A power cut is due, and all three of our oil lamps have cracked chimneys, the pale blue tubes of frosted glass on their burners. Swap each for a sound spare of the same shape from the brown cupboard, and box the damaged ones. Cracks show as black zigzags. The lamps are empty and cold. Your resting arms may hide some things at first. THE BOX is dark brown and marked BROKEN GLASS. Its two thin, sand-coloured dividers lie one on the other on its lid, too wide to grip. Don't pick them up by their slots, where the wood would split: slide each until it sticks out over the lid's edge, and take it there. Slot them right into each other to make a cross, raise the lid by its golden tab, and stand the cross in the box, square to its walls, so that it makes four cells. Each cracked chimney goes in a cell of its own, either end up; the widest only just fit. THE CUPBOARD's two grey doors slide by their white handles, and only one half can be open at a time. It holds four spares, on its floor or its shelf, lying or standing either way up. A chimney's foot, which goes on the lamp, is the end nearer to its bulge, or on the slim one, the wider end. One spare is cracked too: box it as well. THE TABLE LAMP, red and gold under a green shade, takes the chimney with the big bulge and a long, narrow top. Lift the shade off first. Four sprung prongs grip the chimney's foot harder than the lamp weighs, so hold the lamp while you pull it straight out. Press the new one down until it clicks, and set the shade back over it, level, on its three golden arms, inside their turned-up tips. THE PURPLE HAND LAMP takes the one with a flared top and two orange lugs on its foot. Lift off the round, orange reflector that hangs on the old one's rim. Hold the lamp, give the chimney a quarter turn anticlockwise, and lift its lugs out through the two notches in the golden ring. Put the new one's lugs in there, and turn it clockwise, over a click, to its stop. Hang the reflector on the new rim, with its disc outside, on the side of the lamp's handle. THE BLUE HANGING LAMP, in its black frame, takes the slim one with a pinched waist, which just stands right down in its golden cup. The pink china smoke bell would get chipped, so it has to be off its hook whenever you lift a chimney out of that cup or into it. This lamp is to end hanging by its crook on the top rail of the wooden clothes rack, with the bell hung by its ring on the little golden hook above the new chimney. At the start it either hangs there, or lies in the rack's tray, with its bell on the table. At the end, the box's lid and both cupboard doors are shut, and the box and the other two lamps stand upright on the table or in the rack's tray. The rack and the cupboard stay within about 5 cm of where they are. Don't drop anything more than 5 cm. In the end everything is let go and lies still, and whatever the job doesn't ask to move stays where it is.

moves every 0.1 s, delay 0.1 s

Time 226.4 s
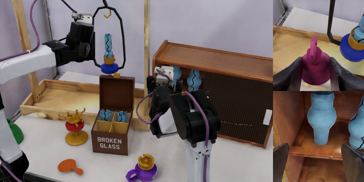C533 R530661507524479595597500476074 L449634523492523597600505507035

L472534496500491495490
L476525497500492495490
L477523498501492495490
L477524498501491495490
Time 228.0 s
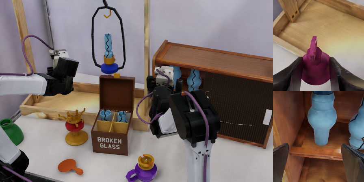C533 R529661508524479595597500476074 L420668519465530589594506535035

L467532494503487496490
L472526494502489497490
L473525494502489497490
L473525495503489497490
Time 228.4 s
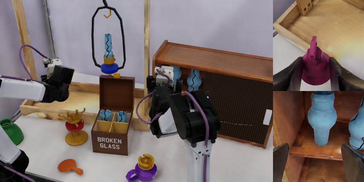C533 R529661508524479595597500476074 L412676517457531585590505543035

L467533493502487497490
L464540492501486498490
L465540493500486497490
L470535494501488497490
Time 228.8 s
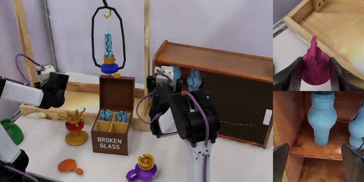C533 R529661508524479595597500476074 L403686516448532579585504553035

L471535495501488497490
L472537497501489496490
L477533497501491497490
L479533498500493496490
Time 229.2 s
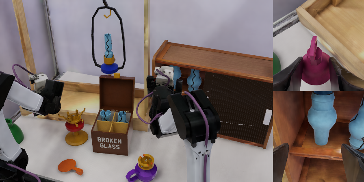C533 R529661508524479595597500476074 L393696515440534572578505563035

L485530501500496495490
L489526502500497495490
L493527500500499496490
L498525499500500496490
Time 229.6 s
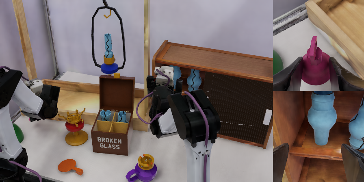C533 R529661508524479595597500476074 L389702516438536570576504565035

L499520498500500497490
L499518497
L499516497
L498518496
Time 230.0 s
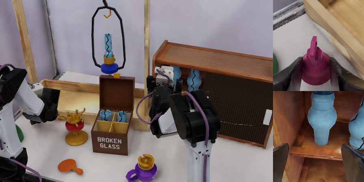C533 R529661508524479595597500476074 L389706517438536570576503565035

L498518494
L498517494
L498516494
L498516494
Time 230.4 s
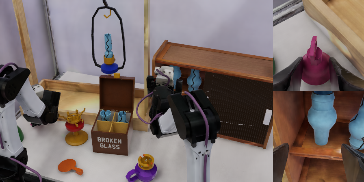C533 R529661508524479595597500476074 L389708517438536570576503565035

L498515493
L498512494
L498509494
L498509494
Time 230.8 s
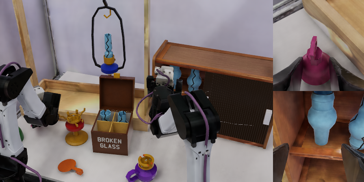C533 R529661508524479595597500476074 L389710517438536570576503565035

L498509493
L498510493
L498509493
L499506496
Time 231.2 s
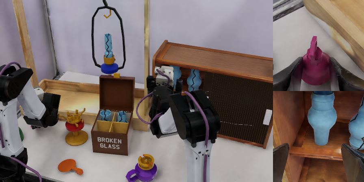C533 R529661508524479595597500476074 L389711516439536570576502565035

L499504498
L499504498
L500504498
L500504497
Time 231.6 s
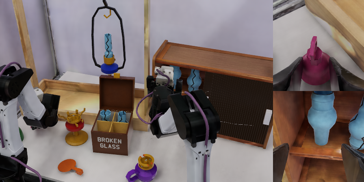C533 R529661508524479595597500476074 L389711516438536570575501566035

L500503497
L500503497
L500503497
L500503497
L500503497
L500503497
L500503497
L500503497
L500503498
L500503498
L500503498
L500502498
L500502499
R501500499 L499502498
L499501497
L499501497
L499501497
L498501497499501500526
L499501497499501500526
L498498500500500500522
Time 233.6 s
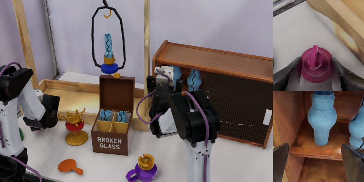C533 R529661508524479595597500476074 L388715512439541568576505564058

L500488510506499500500
L501488511506499500500
L501488511505499500500
L501488511505499500500
L501489510505499500500
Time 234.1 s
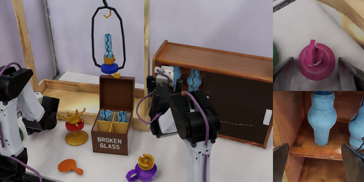C533 R529661508524479595597500476074 L389714513439540569576505565060

L500491507504499500500
L507488496503499500500
L514483487503499500500
L521477478503499500500
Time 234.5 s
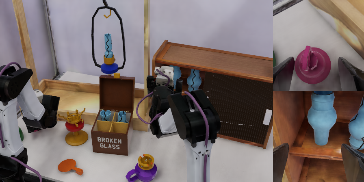C533 R530661508524479595597500476074 L389712514439539569576504565060

L525478470
L517487468499497500500
L507495469496496501500
L497500475495495502500
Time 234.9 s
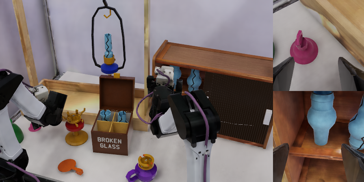C533 R530661508524479595597500476074 L398703508442537573578499562060

L493500481496495501500
L492498485498496501500
L493496486
L492495486499498500500
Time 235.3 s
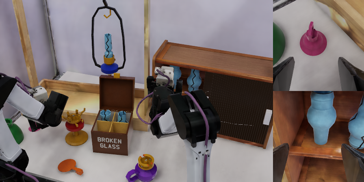C533 R530661507524479595597500476074 L397702505441538571577500564060

L491496484
L490498482498499499500
L490501480496500500500
L491501476495503499500
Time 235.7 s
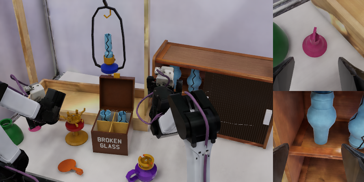C533 R530661507524479595597499476074 L395696502441537572577496564060

L492500474493505499500
L502493477493511498500
L512488480492516498500
L523487489491519499500
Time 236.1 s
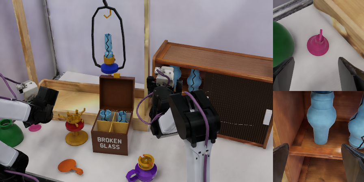C533 R530661507524479595597499476074 L395689498449537577581490558060

L531486497491521499500
L535485505493520500500
L537484509495519499500
L538486510496518500500
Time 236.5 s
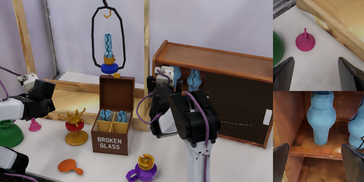C533 R530661507524479595597500476074 L404681500463539584589489544060

L539484512497517499500
L540482514498517499500
L540481515499516498500
L541480516499516498500
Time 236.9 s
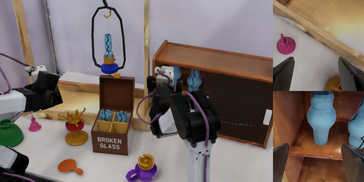C533 R530661507524479595597500476074 L413674505474539588593487533060

L534487512499513499500
L535486513500513499500
L537484513501514498500
L542478517503515497500
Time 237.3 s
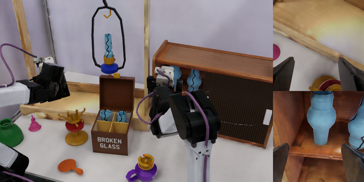C533 R530661507524479595597500476074 L421669509484539591596486523060

L537480515503513497500
L538479515504513496500
L539478516504514497500
L544475518505515496500
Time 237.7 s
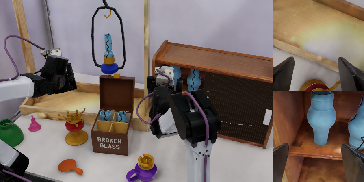C533 R530661507524479595597500476074 L431662514495536593598483511060

L538478515505513496500
L539478514505513497500
L539476514506514497500
L545471517507516497500
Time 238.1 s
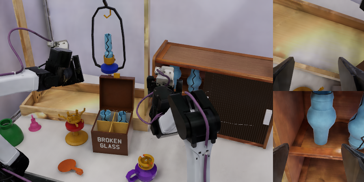C533 R530661507524479595597500476074 L440655519505532595598481501060

L537477513506513497500
L537475513506514498500
L538473513507514498500
L543468516508516498500
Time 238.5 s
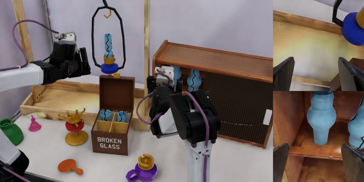C533 R530661507524479595597500476074 L448648524515527595597480491060

L536474512507514498500
L535473512508515500500
L534472512509516502500
L535468515510516502500
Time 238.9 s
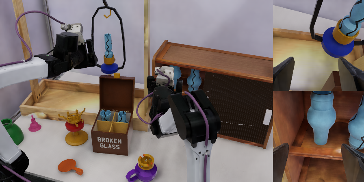C533 R530661507524479595597500476074 L455640528525520595596482479060

L533469514510516503500
L528474511509515504500
L525478507508514505500
L521482506507512505500
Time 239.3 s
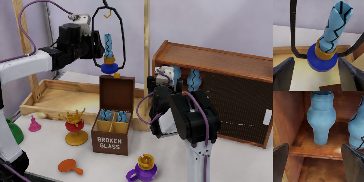C533 R530661507524479595597500476074 L462632531535515593593487467060

L517487505506510504500
L515490505505509504500
L514492505505508504500
L514491505505508504500
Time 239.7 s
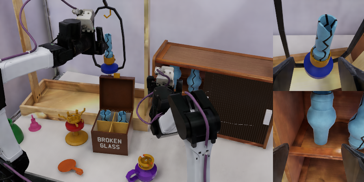C533 R530661507524479595597500476074 L464629532540512591592493461060

L513491505505508505500
L513491505505508505500
L512492504504507504500
L511497503502506503500
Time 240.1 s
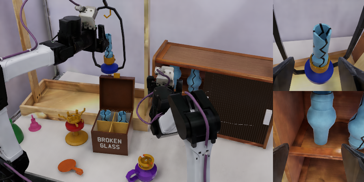C533 R530661507524479595597500476074 L466626533543510590590499457060

L510501501501505502500
L508504501500504501500
L508504501499504501500
L508505501499504501500
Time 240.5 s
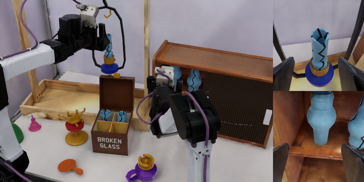C533 R530661507524479595597500476074 L467625533544509589590500456060

L508504501499504500500
L506504501
L504502501
L502500500
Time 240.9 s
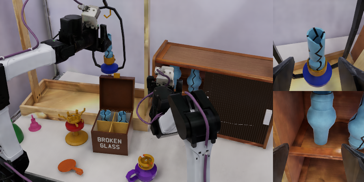C533 R530661507524479595597500476074 L468626533546511588588500453060

L501498500
L500498500
L500498500
hold
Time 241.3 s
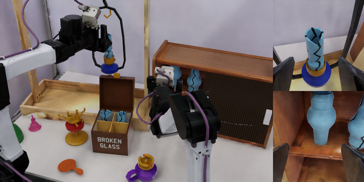C533 R530661507524479595597500476074 L468626533547511588588500453060

hold
L501499504
L503499508
L506499513501499499500
L507501515
L508501516
L507499517501499499500
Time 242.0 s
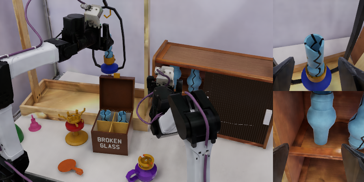C533 R530661507524479595597500476074 L471627537547511588588500453060

L506496516502499498500
L506496514502499498500
L504496509
L503496505
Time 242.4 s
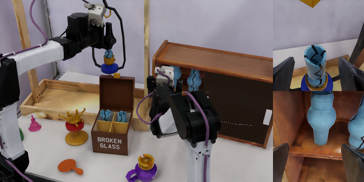C533 R530661507524479595597500476074 L473627542546511588589500454060

L501496502
L500495501
L500495501
L500496501
L500496501502499498460
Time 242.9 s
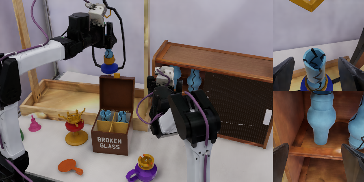C533 R530661507524479595597500476074 L473627542546510588589500454060

L500498501501499499460
L499499500500499499465
L499501500500500500488
L500501500500500500488
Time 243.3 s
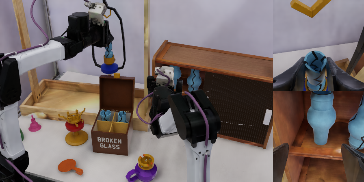C533 R530661507524479595597500476074 L473626542546509588589500454027

L500501499500500500488
L500494500
L500487499
L500478499
L499472499
L499475498
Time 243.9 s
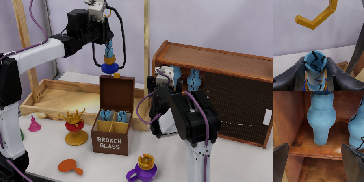C533 R530661507524479595597500476074 L473617543546505589589499454027

L499482498497500502490
L499497499495500503490
L500507499494500504490
L500513499494500504490
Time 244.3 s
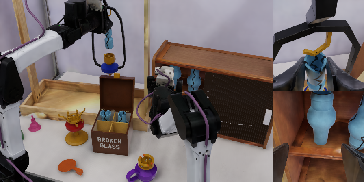C533 R530661507524479595597500476074 L473612542546505589589499454027

L500513499495500503490
L499508493497500502490
L499503486
L497502478
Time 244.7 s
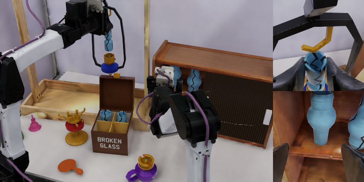C533 R530661507524479595597500476074 L473614543546507589589500454027

L493501472
L492497461
L491491455
L492494450500503499490
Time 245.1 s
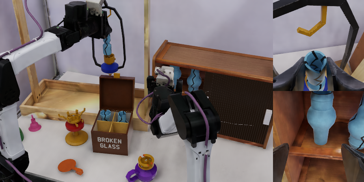C533 R530661507524479595597500476074 L472615535546509588589500454027

L494502448499505499490
L496508457499505500490
L501516460499507500490
L505520461499509500490
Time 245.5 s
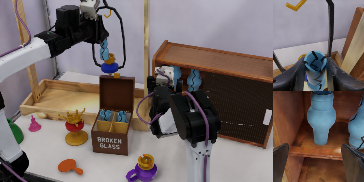C533 R530661507524479595597500476074 L470614522550508586586500449027

L508525458500511500490
L508514467501509499490
L510510467502510497490
L511510467503512497490
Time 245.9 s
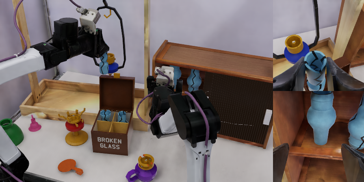C533 R530661507524479595597500476074 L472623511557511581582500442027

L513521461502514498490
L511516468501512498490
L513515469502512498490
L514516469503512497490
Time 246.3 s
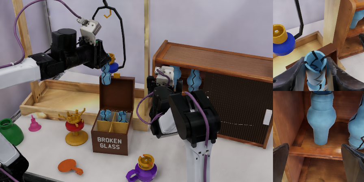C533 R530661507524479595597500476074 L474629504564511576576500435027

L516525463502514498490
L513519469502512498490
L513516471502512497490
L514517471502513497490
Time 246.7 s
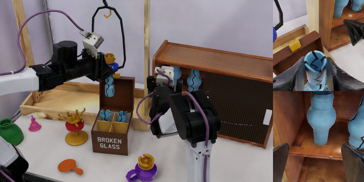C533 R530661507524479595597500476074 L478638495572512569569500428027

L516524465502515497490
L513518472502512498490
L513516474502511498490
L512511478503510497490
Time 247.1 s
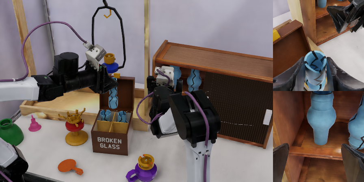C533 R530661507524479595597500476074 L482646487579513560561499421027

L512514477502510497490
L509512480502509498490
L506510485502507498490
L505508489502505498490
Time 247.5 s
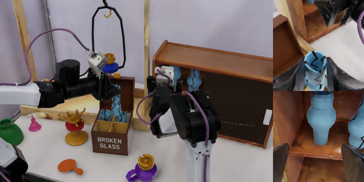C533 R530661507524479595597500476074 L484650484582512555556499417027

L504511490502504498490
L504511490502504499490
L504511492501504499490
L503511493501503500490
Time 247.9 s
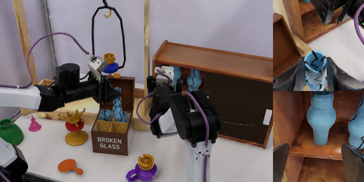C533 R530661507524479595597500476074 L485652483583510555555498416027

L503513494501503500490
L503516494501503501490
L502515494501503501490
L502511494501503501490
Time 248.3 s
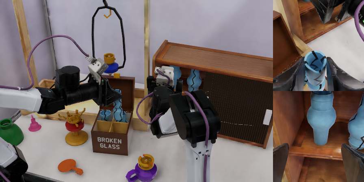C533 R530661507524479595597500476074 L485655483583510554555498416027

L502507494501503500490
L502505494501503500490
L502506494
L502507494
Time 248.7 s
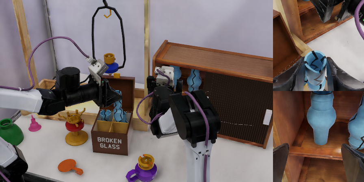C533 R530661507524479595597500476074 L485655482584510554554498416027

L502507494
L502504496
L501501498
hold
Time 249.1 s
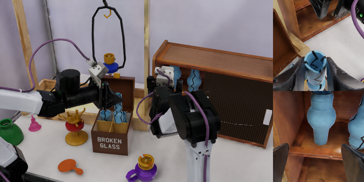C533 R530661507524479595597500476074 L486657481585510552553498415027

hold
hold
hold
R502501504 L499503501
